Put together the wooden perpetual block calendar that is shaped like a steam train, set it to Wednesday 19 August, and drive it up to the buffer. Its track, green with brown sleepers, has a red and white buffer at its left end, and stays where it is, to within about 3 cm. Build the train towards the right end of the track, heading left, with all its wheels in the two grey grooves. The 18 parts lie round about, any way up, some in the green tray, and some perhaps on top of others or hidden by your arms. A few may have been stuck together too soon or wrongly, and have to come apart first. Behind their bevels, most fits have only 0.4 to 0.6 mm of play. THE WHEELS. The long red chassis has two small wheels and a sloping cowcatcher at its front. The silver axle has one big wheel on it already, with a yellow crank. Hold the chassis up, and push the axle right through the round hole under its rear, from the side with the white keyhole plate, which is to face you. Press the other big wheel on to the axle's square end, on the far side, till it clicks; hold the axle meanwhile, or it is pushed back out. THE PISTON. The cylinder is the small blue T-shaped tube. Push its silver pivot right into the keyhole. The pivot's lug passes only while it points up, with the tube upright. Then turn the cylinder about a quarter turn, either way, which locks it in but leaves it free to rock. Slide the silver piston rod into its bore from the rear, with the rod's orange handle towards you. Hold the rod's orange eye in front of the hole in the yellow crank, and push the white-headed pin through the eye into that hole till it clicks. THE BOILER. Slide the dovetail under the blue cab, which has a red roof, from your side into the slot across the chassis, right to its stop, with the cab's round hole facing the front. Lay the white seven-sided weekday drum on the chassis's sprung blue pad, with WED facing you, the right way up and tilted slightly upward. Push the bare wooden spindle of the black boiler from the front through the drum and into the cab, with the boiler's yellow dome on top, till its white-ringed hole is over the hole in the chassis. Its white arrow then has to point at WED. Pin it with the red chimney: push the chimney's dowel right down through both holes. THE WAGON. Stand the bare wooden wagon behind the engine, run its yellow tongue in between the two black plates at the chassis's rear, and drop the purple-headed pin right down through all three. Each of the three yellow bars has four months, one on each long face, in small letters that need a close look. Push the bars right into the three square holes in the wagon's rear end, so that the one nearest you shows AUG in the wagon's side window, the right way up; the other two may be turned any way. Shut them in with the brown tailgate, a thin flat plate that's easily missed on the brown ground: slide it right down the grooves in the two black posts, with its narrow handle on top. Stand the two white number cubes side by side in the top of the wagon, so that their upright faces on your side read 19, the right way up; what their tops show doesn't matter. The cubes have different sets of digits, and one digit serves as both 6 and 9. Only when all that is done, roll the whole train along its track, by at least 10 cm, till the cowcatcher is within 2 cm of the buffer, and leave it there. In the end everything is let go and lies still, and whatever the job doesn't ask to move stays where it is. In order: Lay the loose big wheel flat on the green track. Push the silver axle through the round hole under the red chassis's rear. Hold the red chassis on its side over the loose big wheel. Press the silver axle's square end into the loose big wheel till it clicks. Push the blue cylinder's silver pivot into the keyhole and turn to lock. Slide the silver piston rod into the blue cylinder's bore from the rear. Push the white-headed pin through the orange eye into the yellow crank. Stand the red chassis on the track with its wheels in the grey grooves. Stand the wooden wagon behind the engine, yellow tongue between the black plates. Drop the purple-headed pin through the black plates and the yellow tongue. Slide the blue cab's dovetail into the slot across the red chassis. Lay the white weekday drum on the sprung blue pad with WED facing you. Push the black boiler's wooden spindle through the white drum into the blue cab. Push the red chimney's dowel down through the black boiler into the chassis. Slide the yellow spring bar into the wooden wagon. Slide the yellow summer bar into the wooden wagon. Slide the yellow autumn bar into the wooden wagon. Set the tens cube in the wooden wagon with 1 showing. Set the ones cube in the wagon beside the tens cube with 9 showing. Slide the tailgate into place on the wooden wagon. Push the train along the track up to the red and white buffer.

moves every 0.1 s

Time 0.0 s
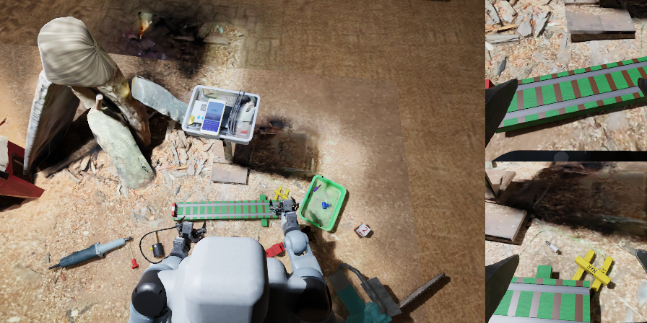C567 R549840343491559580599498512102e579782196 L444836318516557581598499481101e411763175

L496512491498506501476
L492523482497513501476
L489522484497510502483
L488523483496509503500
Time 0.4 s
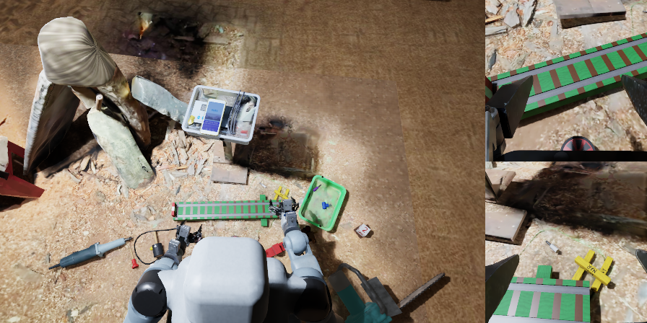C567 R549840343491559580599498512102e579782196 L442843314526559576595499468078e403759177

L491525481496513502500
L489522484497510502500
L488522484497510502500
L490526480496513501500
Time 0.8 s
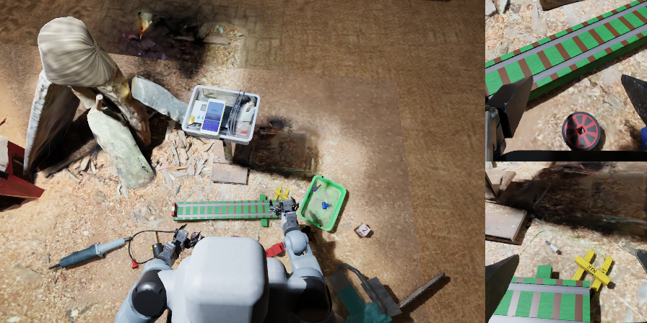C567 R549840343491559580599498512102e579782196 L440851307538563568588499452078e394757181

L488522484496509502500
L489520486497508502500
L493519486497511501500
L490522485497510502500
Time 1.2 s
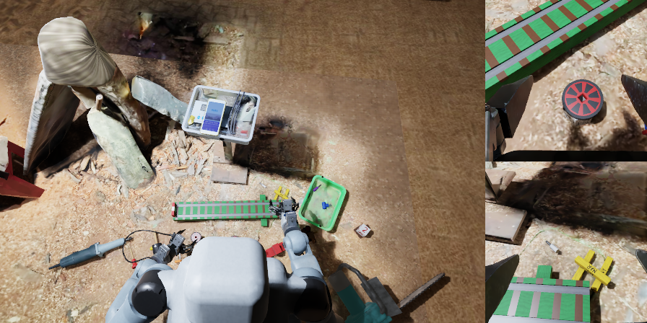C567 R549840343491559580599498512102e579782196 L436859301545567559580499440078e387755186

L494513492499506501500
L497511492498505501500
L497510493498505501500
L496510493499505501500
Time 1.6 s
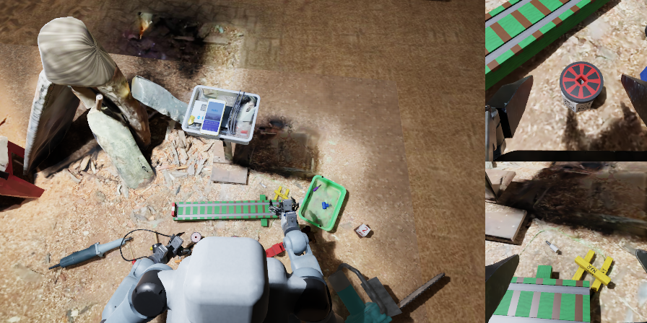C567 R549840343491559580599498512102e579782196 L435863298549568554576498435078e384755189

L497509494499504501500
L497508495499504501500
L498506496499504500500
L497506495499503500500
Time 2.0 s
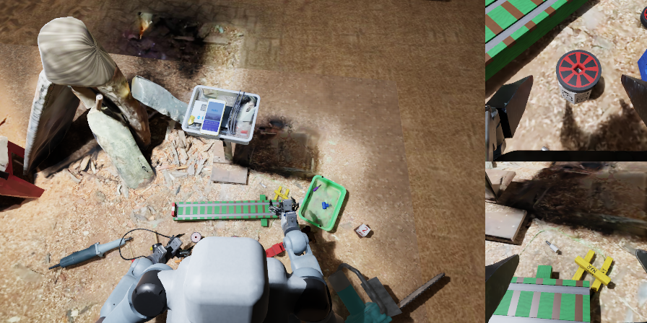C567 R549840343491559580599498512102e579782196 L434866296551569551572498431078e383755191

L497506495499503500500
L498505496
L499503499
hold
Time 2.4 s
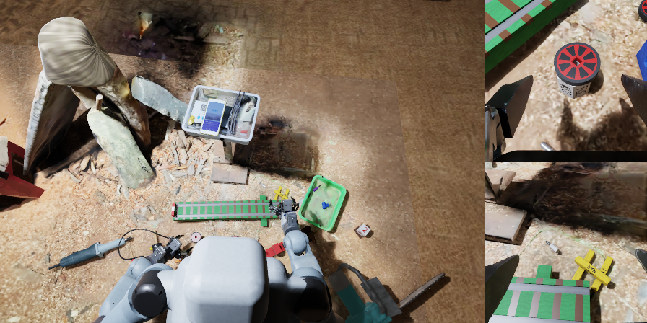C567 R549840343491559580599498512102e579782196 L433868295552570549571497429078e382756193

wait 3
L506508504498500500500
L510514508
L512514510498499500500
L506509504
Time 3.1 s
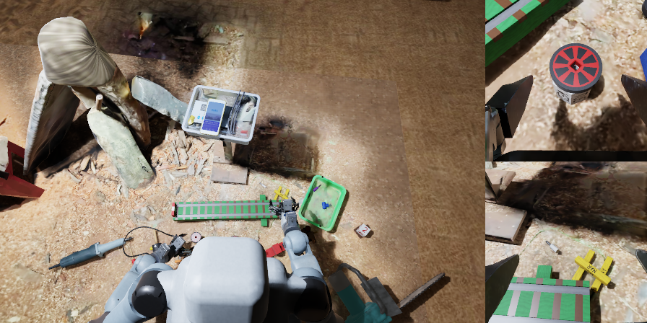C567 R549840343491559580599498512102e579782196 L437872297552571547571495430078e384760195

L505507504
L504508505
L505508506
L504506505
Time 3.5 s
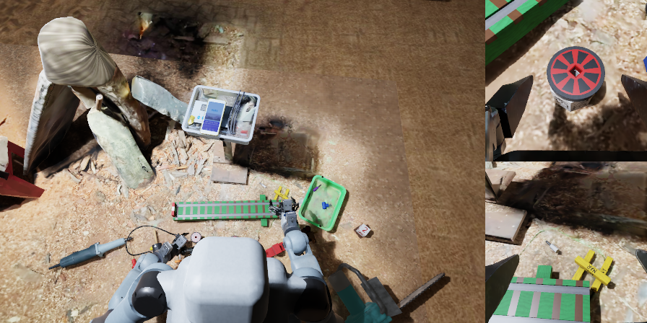C567 R549840343491559580599498512102e579782196 L439875299552571547571495430078e385763196

L503506504
L503506504
L503506504
L503505503
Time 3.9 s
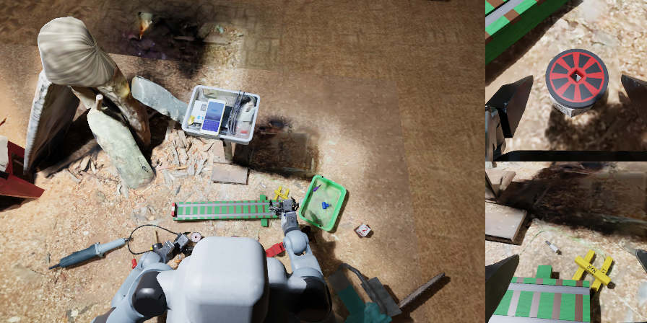C567 R549840343491559580599498512102e579782196 L440877301552571547571495430078e386765198

L501503502
hold
L500501500499500500460
L500501500499500500460
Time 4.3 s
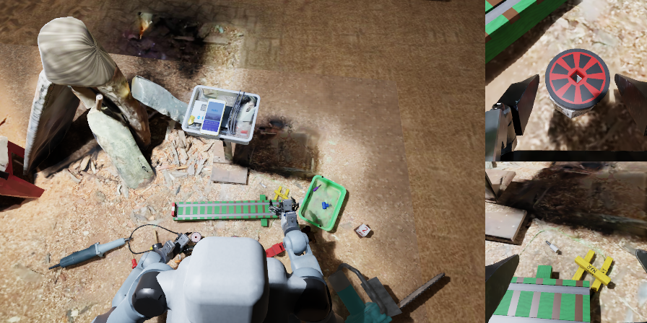C567 R549840343491559580599498512102e579782196 L441878301552572547571495430062e387766198

L500500500500500500460
L500500500500500500460
L500500500500500500460
L500500500500500500460
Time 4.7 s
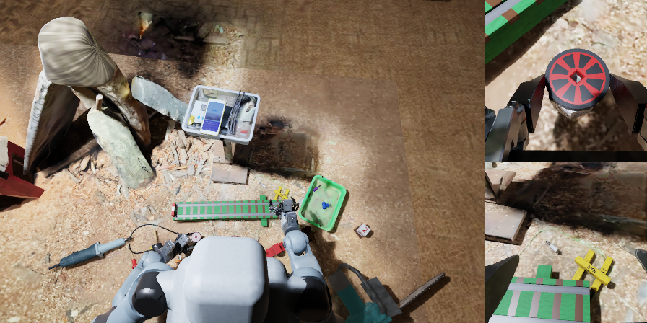C567 R549840343491559580599498512102e579782196 L441877301552571547571495430056e386766198

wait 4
L502488502
L505476504
L517479513
L527491519
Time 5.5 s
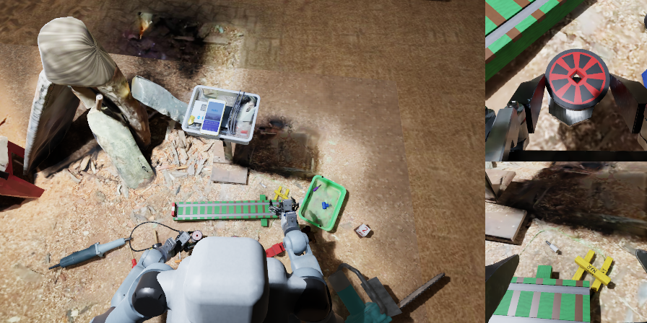C567 R549840343491559580599498512102e579782196 L444872303551572546571495430056e386765198

L521496514
L522497515
L525500518501499501490
L522498515
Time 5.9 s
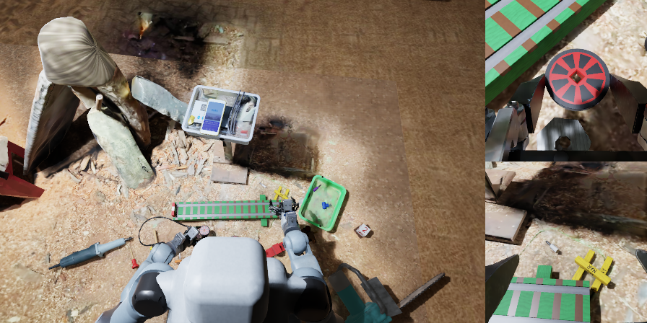C567 R549840343491559580599498512102e579782196 L453872309551572547571496430056e390771201

L522498515
L525500518
L525498518
L525498517
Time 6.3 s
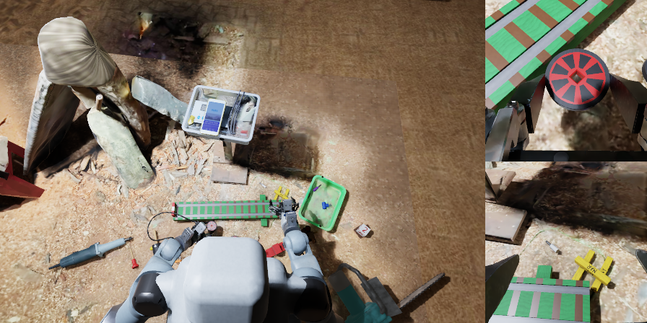C567 R549840343491559580599498512102e579782196 L462872315551572548571496430056e394777205

L527500519
L524499516
L523500516501500501490
L525501519
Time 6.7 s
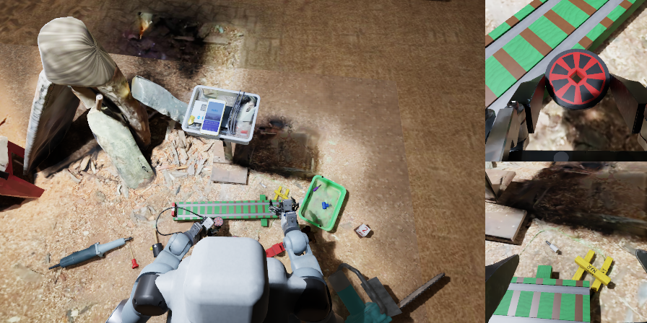C567 R549840343491559580599498512102e579782196 L472872321550572548571497430056e399782209

L524498516
L522499516
L525502518
L523499515
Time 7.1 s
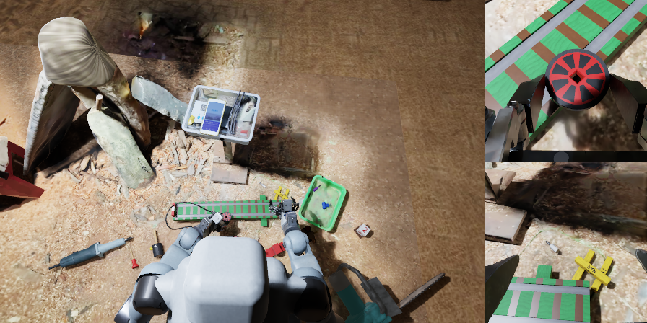C567 R549840343491559580599498512102e579782196 L481872328550572548571497430056e406788215

L521499515501499501490
L520502515
L525499515
L512500510
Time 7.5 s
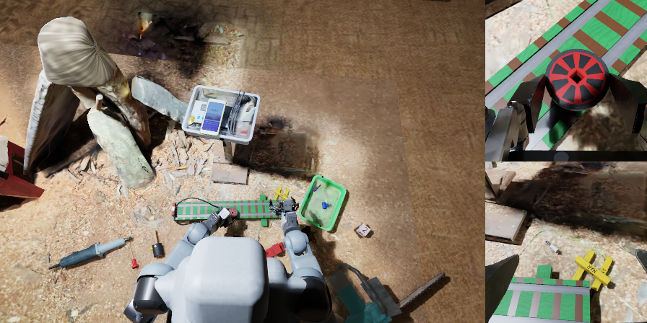C567 R549840343491559580599498512102e579782196 L489872333549572549572498430056e411792219

L510500507
L510501507
L512500508
L509500507
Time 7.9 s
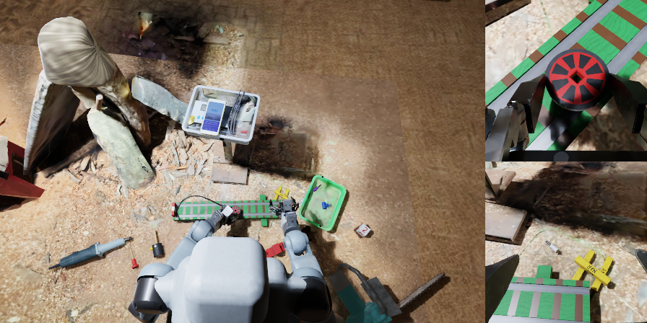C567 R549840343491559580599498512102e579782196 L493872336549572549572498430056e414793222

L507500505
L507500504e499501508
L506500504e498501509
L506500504
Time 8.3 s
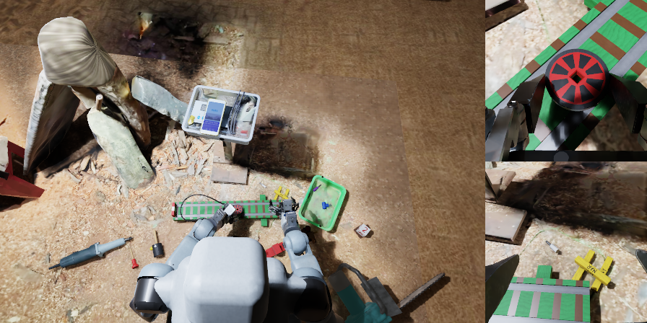C567 R549840343491559580599498512102e579782196 L496872337549572549572498430056e414794225

L505500504
L503500503
hold
hold
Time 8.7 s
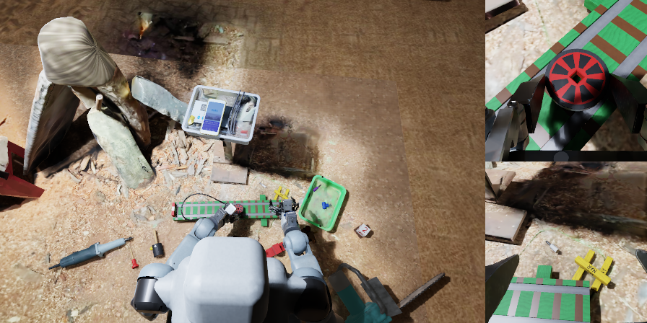C567 R549840343491559580599498512102e579782196 L496873338549572549572498430056e415794226

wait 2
L501503500
L501506500
L502508499
L501507499
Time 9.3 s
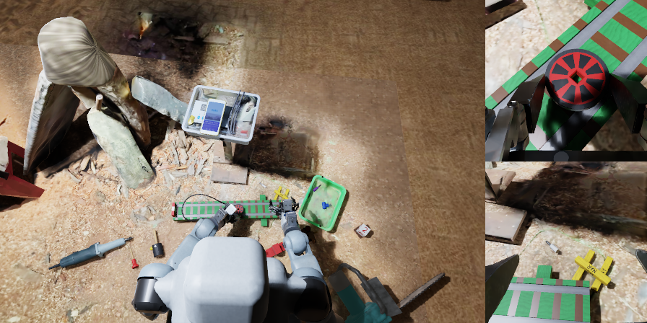C567 R549840343491559580599498512102e579782196 L497875338549572549572498431056e416795226

L501506499
L501507500
L501504500e495499505
L501503500e493499506
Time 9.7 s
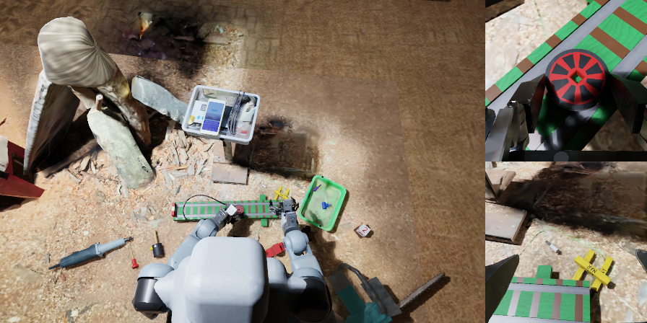C567 R549840343491559580599498512102e579782196 L497877338549572549572498431056e416795227

L500503500
L500504500
L499504499
L500502500
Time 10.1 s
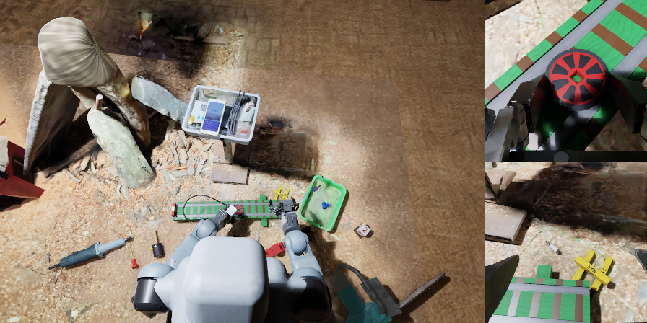C567 R549840343491559580599498512102e579782196 L497878338549572549572498431056e415795228

hold
hold
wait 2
L500500500500499500514
L500500500500499500512
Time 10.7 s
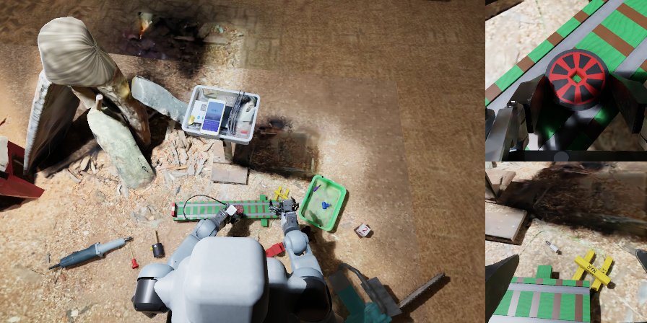C567 R549840343491559580599498512102e579782196 L497878338549572549572499431060e415795228

L500500499500500500510
hold
hold
hold
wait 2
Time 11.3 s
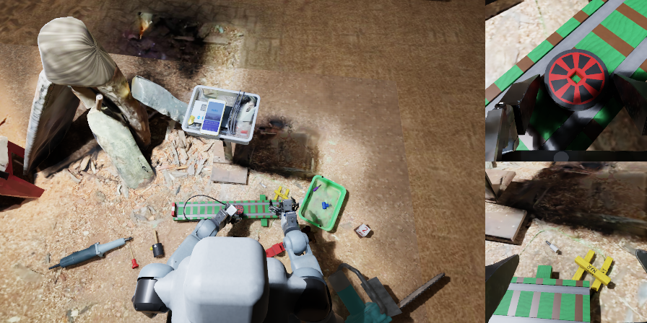C567 R549840343491559580599498512102e579782196 L497878338548572549572499431066e415795227

hold
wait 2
L494490493
L487480486
L485472481
